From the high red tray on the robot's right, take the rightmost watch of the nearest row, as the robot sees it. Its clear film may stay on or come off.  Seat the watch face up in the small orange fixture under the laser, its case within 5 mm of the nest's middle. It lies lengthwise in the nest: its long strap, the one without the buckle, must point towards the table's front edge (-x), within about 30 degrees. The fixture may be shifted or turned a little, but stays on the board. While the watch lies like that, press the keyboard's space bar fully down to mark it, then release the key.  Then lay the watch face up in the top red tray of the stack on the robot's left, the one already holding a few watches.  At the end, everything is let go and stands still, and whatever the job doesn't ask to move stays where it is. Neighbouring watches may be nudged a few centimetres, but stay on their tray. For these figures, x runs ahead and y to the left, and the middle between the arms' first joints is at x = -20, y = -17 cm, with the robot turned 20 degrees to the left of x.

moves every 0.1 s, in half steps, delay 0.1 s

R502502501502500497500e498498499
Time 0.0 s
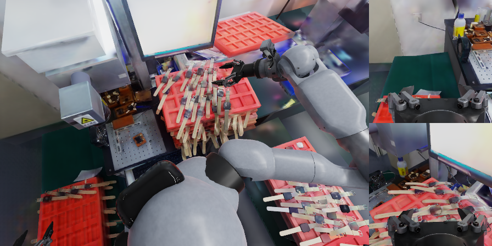C566 R528643370427560534543502590090e619606263 L361676226476560576595499531090e456643122

R505508503509496489500e497490498
R510516507519492479500e494476494
R514522507527486470500e489464491
R516524506533478462500e485456490
R516528501536472454500e482448491
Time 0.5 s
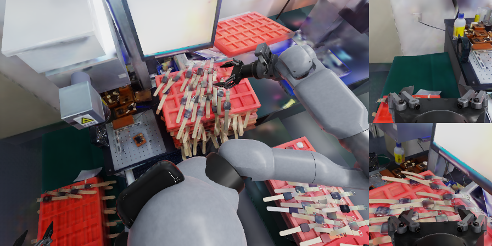C566 R531647372437567540531475592090e617599262 L361676226476560576595499531090e456643122

R514532493537464448500e478440490
R513536484535454444500e472434491
R511538476533448440500e467432495
R512544467528442437500e465430495
R515548460522436435500e461430500
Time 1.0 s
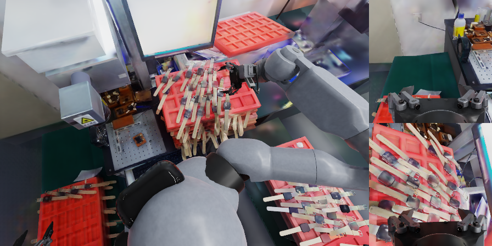C566 R535656369458581541470445578090e610584261 L361676226476560576595499531090e456643122

R521550454516434436500e459432504
R526548450508436438500e458438505
R533546447501438441500e457442510
R539540452498442446500e460448509
R541532457496452452500e463456509
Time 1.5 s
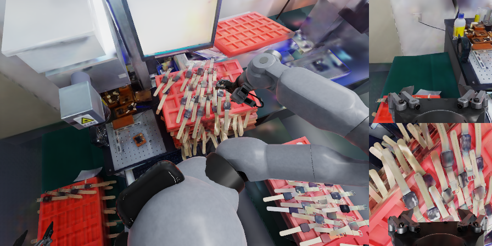C566 R543667357486594531410475537090e601570262 L361676226476560576595499531090e456643122

R536522464493460459500e469464510
R529516474493470471500e476474508
R521508487497484483500e485484504
R507502493500494493500e493494500
hold
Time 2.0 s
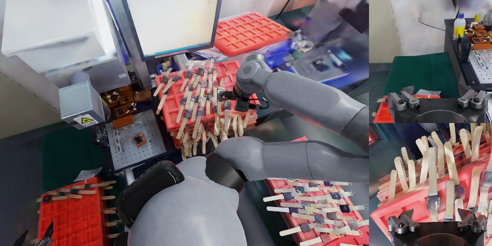C566 R549671351501596527401497516090e596563264 L361676226476560576595499531090e456643122

hold
hold
hold
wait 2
R503526507497500491461
R504550515496500481461
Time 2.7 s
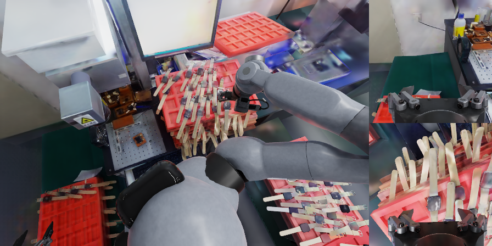C566 R549672352505596527401500517080e594562268 L361676226476560576595499531090e456643122

R499566512493496478472
R501564510493496478491
R501548506494498487500
R499532504
R499516504500500500470
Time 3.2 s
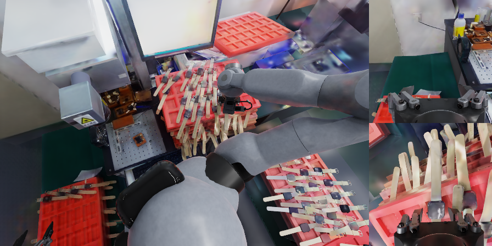C566 R550684355518596524402515514052e591559288 L361676226476560576595499531090e456643122

R498508499499500502470
R498504499499500502480
R498502499499500502487
R498502499499500502487
R497504498500500500487
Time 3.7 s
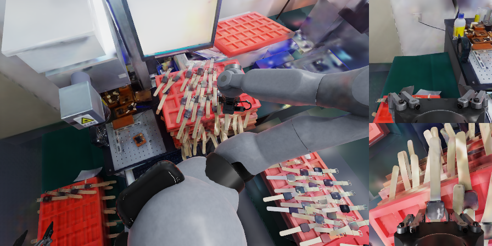C566 R550685356518595524402515514036e591559289 L361676226476560576595499531090e456643122

R498480499
R499458497
R501434506
R500426507
R501424510
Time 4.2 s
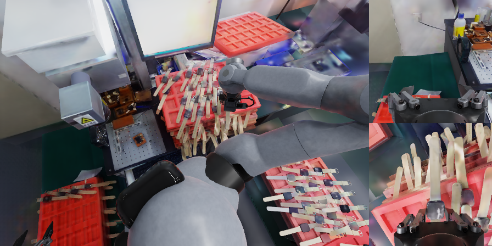C566 R549675354517596522402514514036e590557282 L361676226476560576595499531090e456643122

R503424509
R502452508
R502480508
R502496501
hold
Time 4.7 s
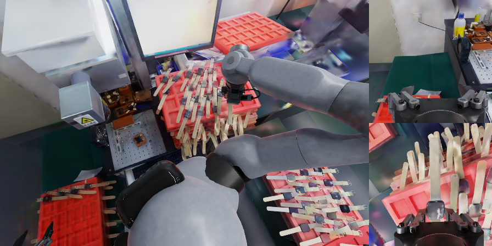C566 R550666355517596524402514514036e588555275 L361676226476560576595499531090e456643122

R502496501
R502496501
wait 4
R491498503e496496502
R463492509504498505490e486488507
R425486515509496511490e471478512
R387482518511492517490e456470516
R355482511512488518490e442464526
R329484504513486521490e433462532
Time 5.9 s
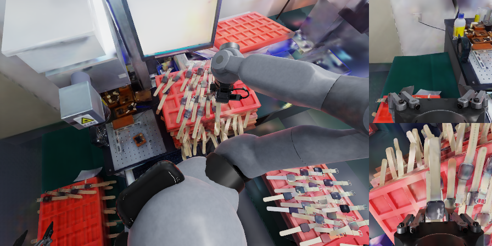C566 R531662358507595530401504512036e581551277 L361676226476560576595499531090e456643122

R311490487510482524490e424462534
R304500465508478524490e419466538
R305508446504476522490e416470540
R314518426500476522490e415476544
R332522414498478521490e420482540
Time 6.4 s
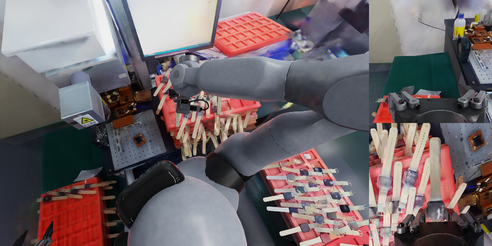C566 R482661350480591536402481495036e562543285 L361676226476560576595499531090e456643122

R359524408495480518490e428488536
R389524414493484514490e438494531
R421520430495488511490e454498525
R452512456498492506490e473500515
R482506481e488500507
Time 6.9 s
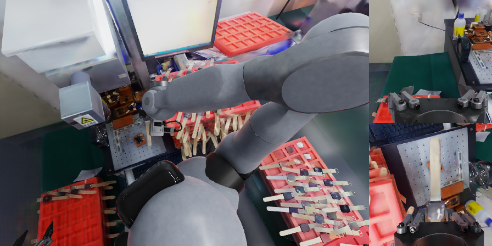C566 R451665330462588529407466483036e547540293 L361676226476560576595499531090e456643122

R496504495
hold
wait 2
R498508503498498499490e493502510
R493522507500494493490e473504530
R486544514504490486490e444510551
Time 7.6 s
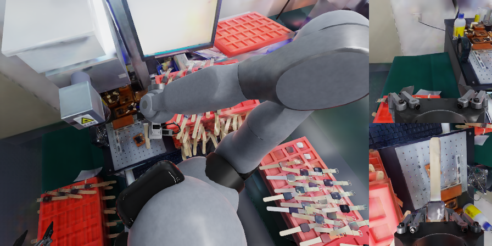C566 R450668330464589528407468481036e541542297 L361676226476560576595499531090e456643122

R477566516506484480490e416518571
R469584510507478476490e398532588
R459598507506476477490e387550597
R451610494502474479490e383568600
R449616483501474481490e385586596
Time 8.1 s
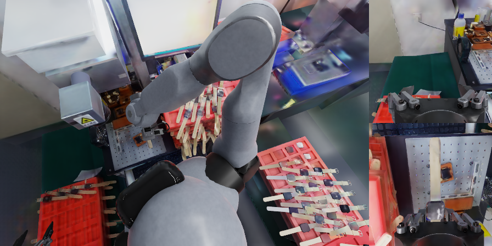C566 R443686333475593528408486463036e521549314 L361676226476560576595499531090e456643122

R447616472500474486490e394596586
R451610465498478492490e409598571
R460594463496482495490e429592556
R469572467498488496490e449574540
R480544479498494499490e468548522
